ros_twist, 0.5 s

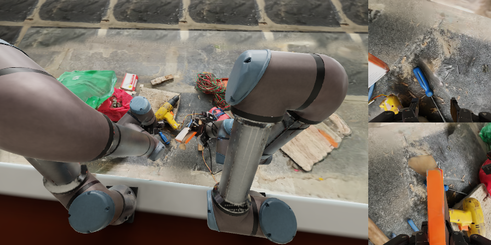R 371 -29 199, 18 54 -82, 58 62 53, 27. L 373 186 211, 0 0 -100, -21 98 0, 50. Camera 91 -6 1067, 36 2 -93, 4 -100 -1

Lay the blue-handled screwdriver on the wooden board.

right_twist: {linear: {x: -0.041, y: -0.260, z: 0.033}, angular: {x: -0.39, y: 0.46, z: -0.51}}
right_gripper: {position: 0.000}
left_twist: {linear: {x: 0.000, y: -0.048, z: -0.169}, angular: {x: 0.01, y: 0.00, z: 0.63}}
left_gripper: {position: 0.050}
